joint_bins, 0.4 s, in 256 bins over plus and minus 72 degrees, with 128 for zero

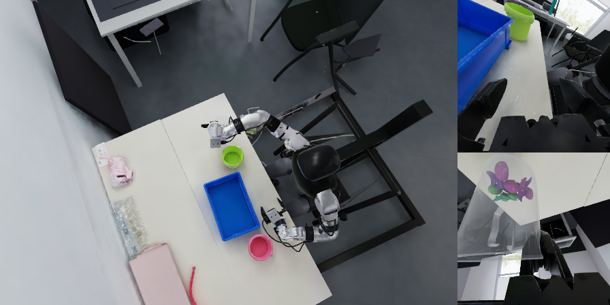R joints -107 -72 108 32 -2 22 79, 300 -383 216, -6 -50 -86, 97 -24 7, 6. L joints -5 40 -13 -15 -20 22 -68, 165 51 81, -2 -92 -40, -95 -12 30, 83. Camera 412 123 1427, -11 -28 -95, -94 35 0

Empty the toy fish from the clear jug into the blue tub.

122 131 109 102 149 161 124 0 128 128 128 128 128 128 128 253
